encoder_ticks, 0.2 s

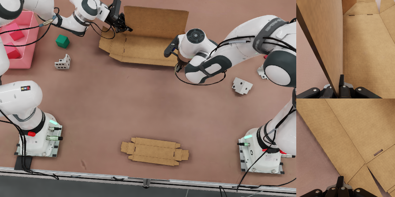R joints 62 18 -14 -138 -8 164 -1, 371 -140 57, 20 3 -98, 83 -54 15, 0. L joints 19 56 -47 -106 -29 156 110, 597 151 51, -1 -77 -64, -100 5 -3, 4. Camera -302 3 1166, 39 1 -92, 7 -100 2
2748,2253,1892,479,1961,3913,2039,0,2260,2684,1515,843,1723,3823,3304,4

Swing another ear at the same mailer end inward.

2738,2206,1864,386,1929,3970,2015,0,2261,2688,1519,842,1721,3823,3300,0
